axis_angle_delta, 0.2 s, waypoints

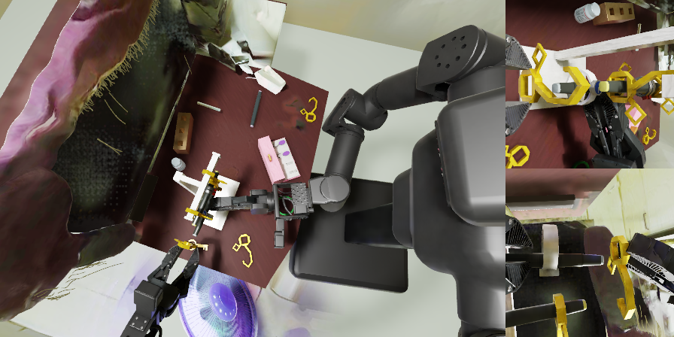R 475 59 150, 98 22 -1, 4 -11 99, 15. L 510 188 149, -15 -78 -61, -98 19 -1, 34. Camera 348 126 859, 4 -25 -97, -99 -17 0

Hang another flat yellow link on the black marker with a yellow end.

right position: -0.2 -0.2 -0.5; rotation: -0.22 0.97 0.14 0.3; gripper: 0.0
left position: -0.3 -0.7 0.1; rotation: -0.69 0.64 0.34 0.2; gripper: 0.0
